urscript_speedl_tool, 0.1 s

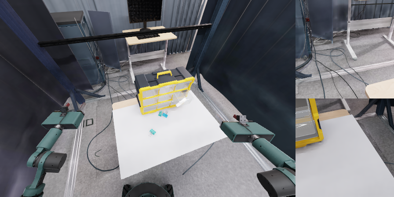R 409 466 253, -1 44 90, 100 2 0, 86. L -417 473 336, 0 15 99, 100 -2 1, 86. Base. Camera 754, 0 78 63, 100 0 0

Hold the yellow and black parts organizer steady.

speedl(in_tool([0.000, 0.000, 0.000, 0.00, 0.00, 0.00]), a=5) # right
rq_move(2) # right
speedl(in_tool([0.000, 0.000, 0.000, 0.00, 0.00, 0.00]), a=5) # left
rq_move(0) # left
set_base([0.016, -0.044, 0.09])
